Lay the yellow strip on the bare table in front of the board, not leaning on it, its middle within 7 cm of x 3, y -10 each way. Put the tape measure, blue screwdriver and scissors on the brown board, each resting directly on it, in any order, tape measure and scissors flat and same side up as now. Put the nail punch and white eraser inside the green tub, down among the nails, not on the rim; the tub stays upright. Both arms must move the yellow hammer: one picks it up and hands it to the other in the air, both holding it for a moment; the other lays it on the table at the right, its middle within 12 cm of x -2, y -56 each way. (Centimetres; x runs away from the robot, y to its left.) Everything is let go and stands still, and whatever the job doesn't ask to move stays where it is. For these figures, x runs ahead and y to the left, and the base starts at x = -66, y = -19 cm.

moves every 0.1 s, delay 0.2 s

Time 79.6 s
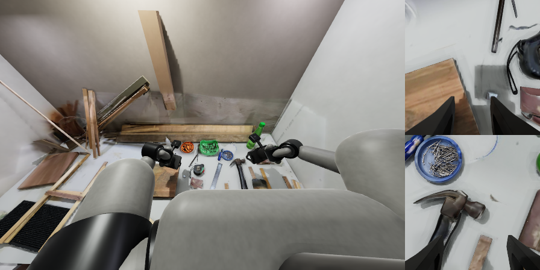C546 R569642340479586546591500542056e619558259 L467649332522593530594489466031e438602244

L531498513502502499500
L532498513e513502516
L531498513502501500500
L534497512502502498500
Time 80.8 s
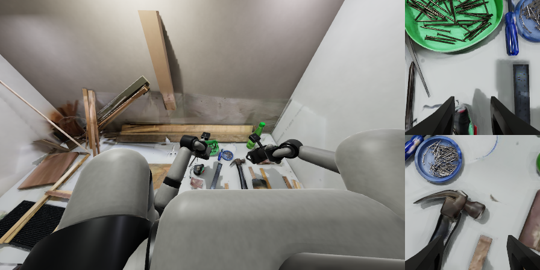C546 R569642340479586546591500542056e619558259 L507648346528589536591487460031e463608260

L529503512500496504500e540498509
L530503509500497503500e540497506
L522502504
L514510499497499503500
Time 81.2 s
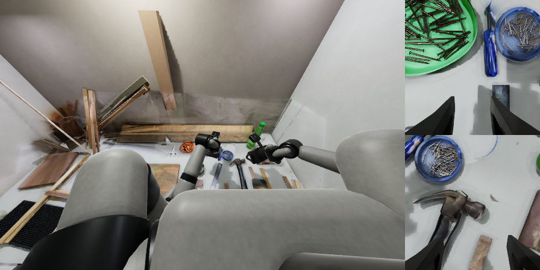C546 R569642340479586546591500542056e619558259 L520649351523590537592492462031e475608264

L507516499496498505500
L505515500497498506500
L505510502499498505500e520497500
L503508501499498504500e520497498
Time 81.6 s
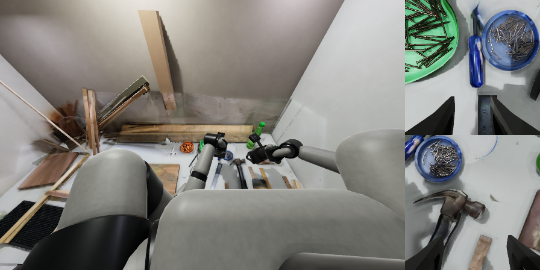C546 R569642340479586546591500542056e619558259 L525654351519592534593494464031e484607266

L508507497497499501500
L507509495497500502500
L504509497497500503500
L502508499498499503500
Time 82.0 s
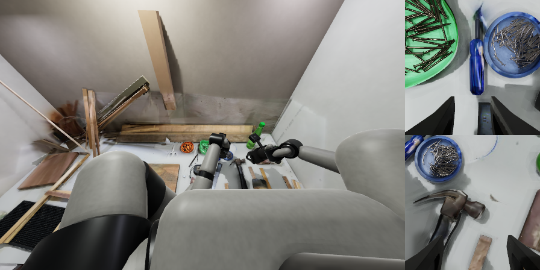C546 R569642340479586546591500542056e619558259 L527656352514593533594498466031e490606266

L501505500499499503500e513497498
Le511498497
L503502496
L502503495
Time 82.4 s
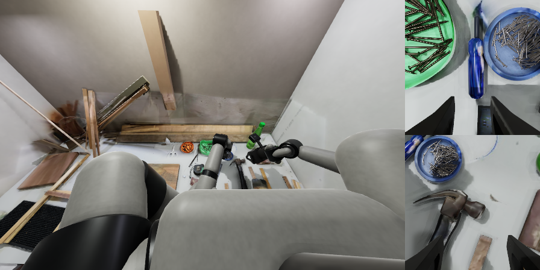C546 R569642340479586546591500542056e619558259 L527659353510594532594502467031e493605267

L501502496
L501502496
L501501497
L501501498
hold
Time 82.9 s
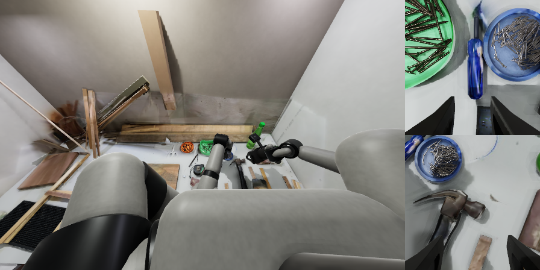C546 R569642340479586546591500542056e619558259 L528659352510594532594501467031e494605267

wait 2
L501502500
L501505501
L501504501
L500503503
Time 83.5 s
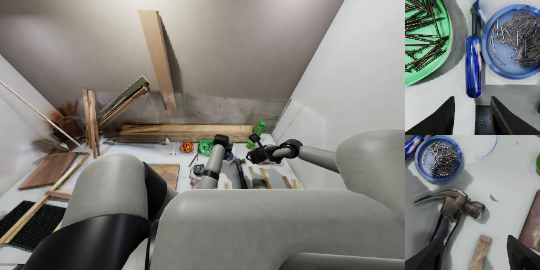C546 R569642340479586546591500542056e619558259 L528660352510595531594501466031e494605267

L500504504
L500505503
L500504504e507498498
L500504504e507498499
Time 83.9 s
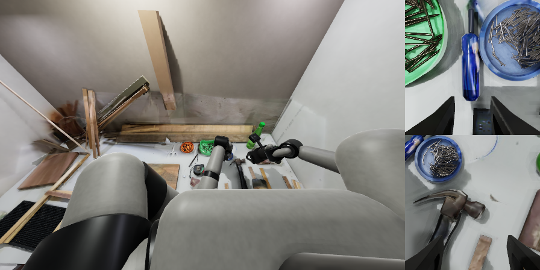C546 R569642340479586546591500542056e619558259 L528663351510595530594501466031e494605267

L500503503
L499505502
L499505503
L499504504
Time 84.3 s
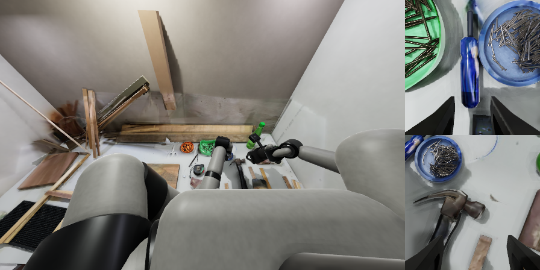C546 R569642340479586546591500542056e619558259 L529665352511595531594500466031e496604267

L499503505
L499504505
L499503505
L499502507
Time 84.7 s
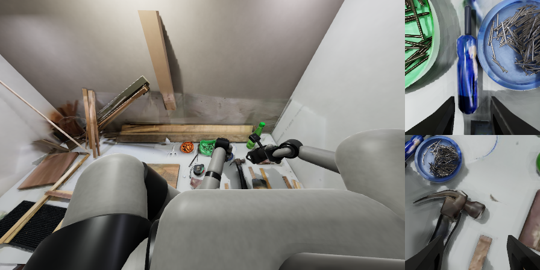C546 R569642340479586546591500542056e619558259 L529668352511595530594500466031e496604267

L499502508
L498501507
L497498505
L497497505
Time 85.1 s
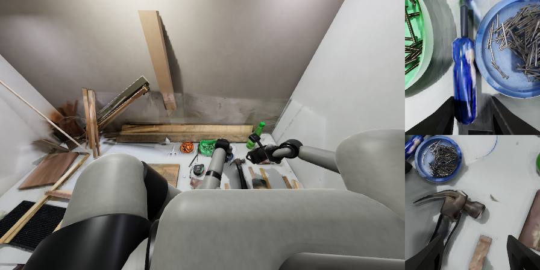C546 R569642340479586546591500542056e619558259 L530670353512595529594499466031e496604268

L497496505
L497496505
L497497505
L497497504
L498498502
L498499501
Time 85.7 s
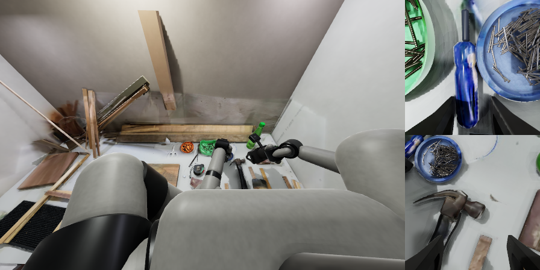C546 R569642340479586546591500542056e619558259 L530670354512595530594499466031e497603268

L499499501
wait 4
L499499500500499500490
L499499500500499500490
L500499500500500500472
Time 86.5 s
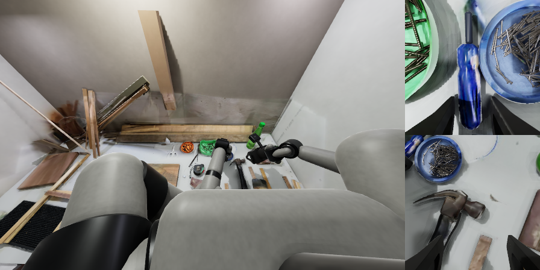C546 R569642340479586546591500542056e619558259 L530670354511595531594500467029e497603269

L500499499500500500479
L500499499500500500482
L500500499500500500483
L499500499500500500483
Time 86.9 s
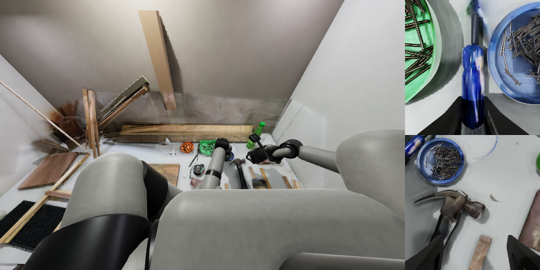C546 R569642340479586546591500542056e619558259 L529670354511595531594500467018e497603268

L499488497
L499476495
L499471493
L499473492
L498487493
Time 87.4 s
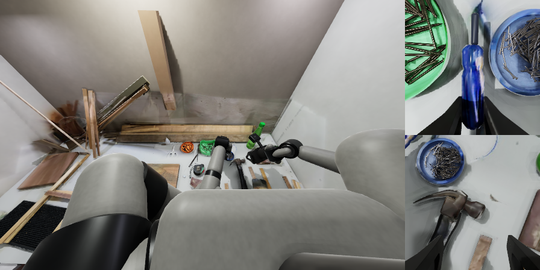C546 R569642340479586546591500542056e619558259 L529663354510594532595501468018e496604267

L501497495
L501502495
L501502496
L502502496
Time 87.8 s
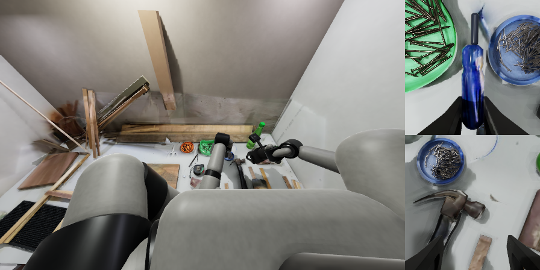C546 R569642340479586546591500542056e619558259 L528658354510594533595501468018e496604266

L502501496
L502501497
L501500498
hold
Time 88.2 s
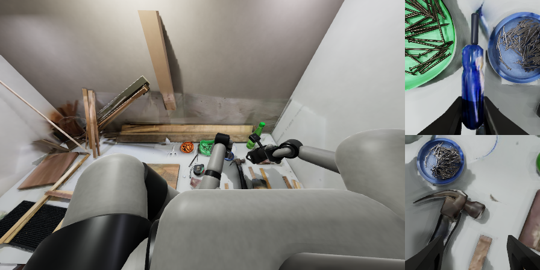C546 R569642340479586546591500542056e619558259 L528658353510594532595501468018e496604266

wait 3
Re500499500 Le498499501
L488495494502502497490
L474489489504504495490
L465488486505504494490
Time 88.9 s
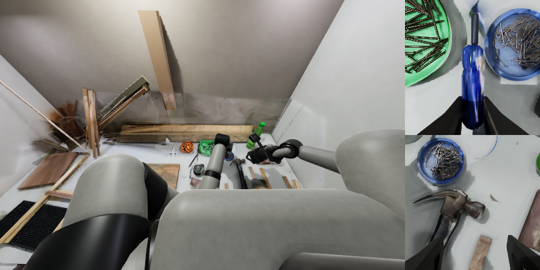C546 R569642340479586546591500542056e619558259 L528658352512594532594500467018e494605265

L477497487502503496490
L478498486500504497490
L475494485501505496490
L466491485502506497490
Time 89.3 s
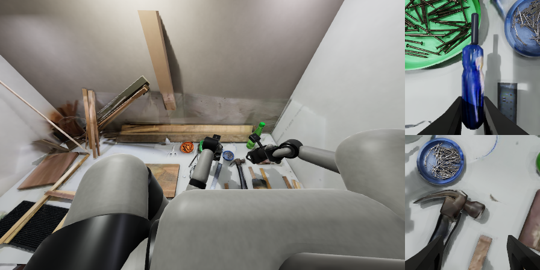C546 R569642340479586546591500542056e619558259 L518654347519591536592496462018e480609258

L475496489501504498490
L476498488498502499490
L474496486497500497490
L465496485497500497490
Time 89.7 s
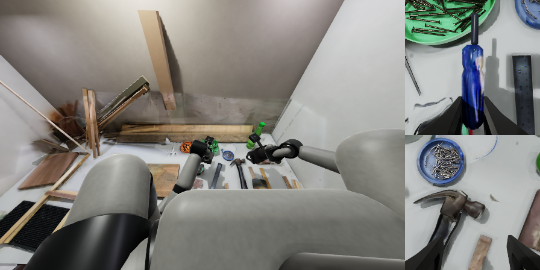C546 R569642340479586546591500542056e619558259 L507652342524590536590493456018e467610253

L476500488
L479501487497500499490
L475498486497499498490
L465498484497498499490
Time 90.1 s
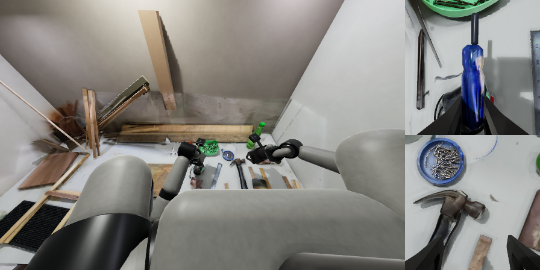C546 R569642340479586546591500542056e619558259 L496651337526591533589490457018e458610249

L476500488
L480500487497500499490e481493492
L475498485496499499490e477491490
L460498486497497503490
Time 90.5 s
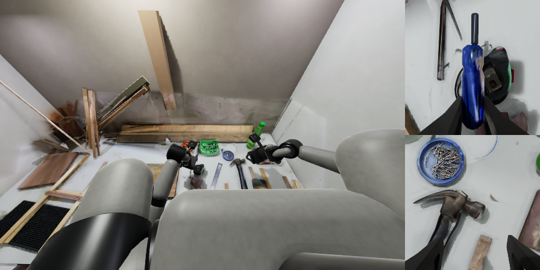C546 R569642340479586546591500542056e619558259 L486651332527591530590487458018e451608244

L475500490498499502490
L480500487498500502490
L475498485498500502490
L465499483498499504490
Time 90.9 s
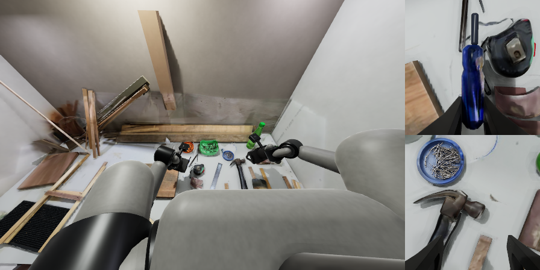C546 R569642340479586546591500542056e619558259 L475651327524593527591488461018e444605241

L478500488
L481501487499500503490
L475500486500499506490
L466501486500498509490
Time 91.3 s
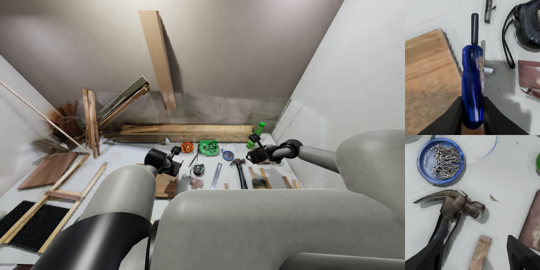C546 R569642340479586546591500542056e619558259 L464651322519595525592491462018e438602235

L477501491500499506490
L486508495502497503490
L491514497504495500490
L491516496504494500490
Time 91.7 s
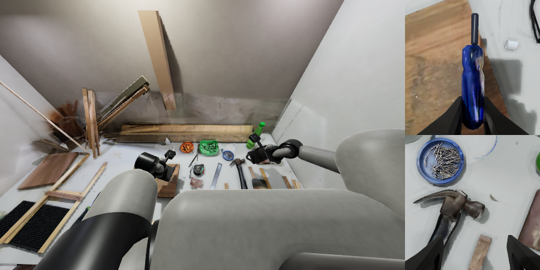C546 R569642340479586546591500542056e619558259 L455653317511596525593498464018e433599231

L490514498503494501490e501498489
L492509501503495501490e497496494
L493506500503497500490
L493505500503497501490
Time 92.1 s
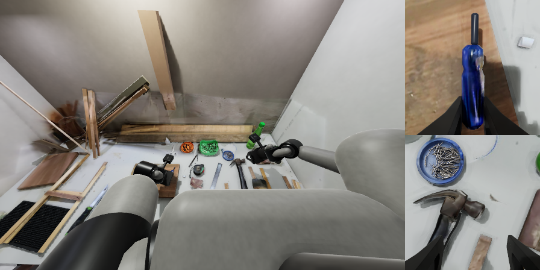C546 R569642340479586546591500542056e619558259 L453659315510595529596499470018e435599225

L495506499
L496503501
L498502503
L498504503e493495502
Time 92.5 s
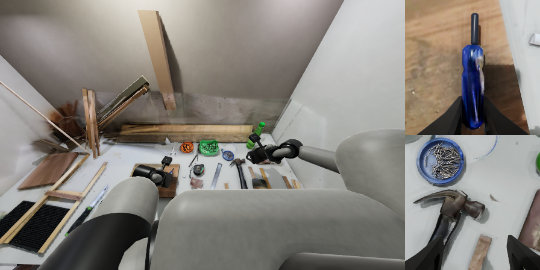C546 R569642340479586546591500542056e619558259 L451661314509595531596500473018e434599224

L498504502e492494503
L499500502501500500526
L498497504502499500526
L499497503501499500522
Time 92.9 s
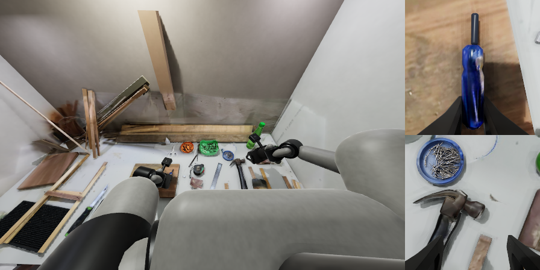C546 R569642340479586546591500542056e619558259 L450664314508595531596501474019e433598224

L500497503501500500505
L499497503
L499498502
hold
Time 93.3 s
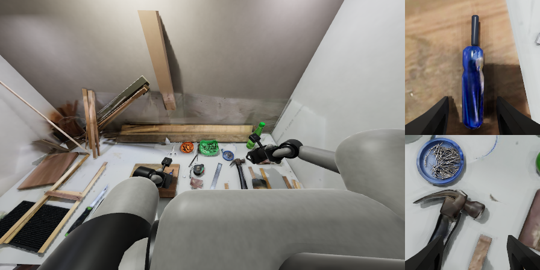C546 R569642340479586546591500542056e619558259 L450664314508595532596501474042e433598224

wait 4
L500483500
L500467500
L511465505497506498506
L523474506492511495506
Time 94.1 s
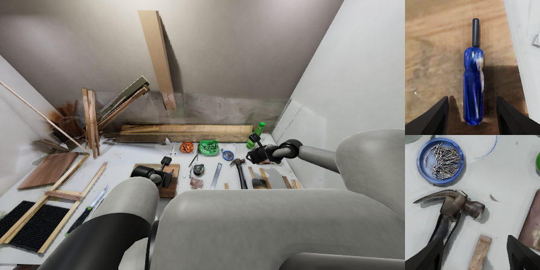C546 R569642340479586546591500542056e619558259 L450659315508594532596501474042e432597225

L531481512494512493512
L531486516498510494509e487490532
L523494508498506495505e490490521
L519496510500504498510
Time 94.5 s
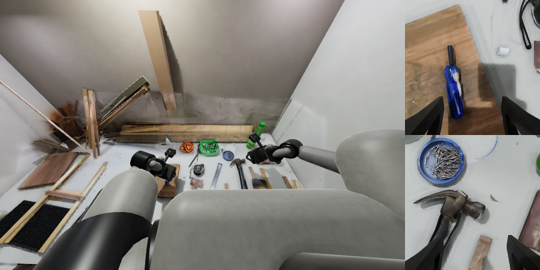C546 R569642340479586546591500542056e619558259 L459650318518595524592492462052e429596233

L525496514502504499510
L527497511502504498506
L523496515504503500510e505501516
L525497518505503502510e509503519
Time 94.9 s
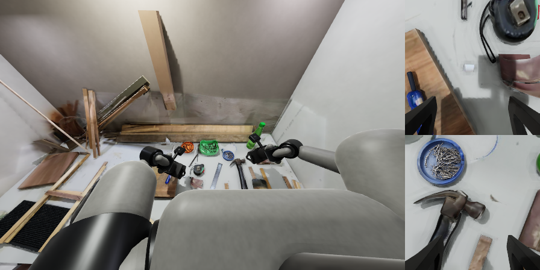C546 R569642340479586546591500542056e619558259 L471650320525595520588486455063e428595241

L526496513503503500506
L522497514503500502510
L520500514503499505509
L525500510502501503506
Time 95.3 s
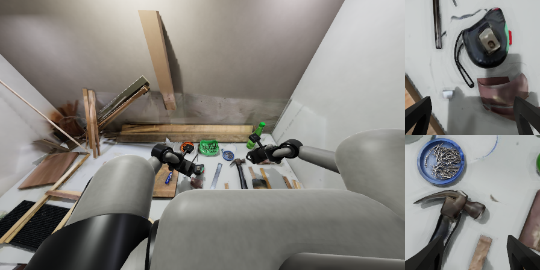C546 R569642340479586546591500542056e619558259 L480649325526594523587488451074e432597247

L514499508
L507502508500499504507
L506505506499498506507e527513505
L510505505499498505500e529514504
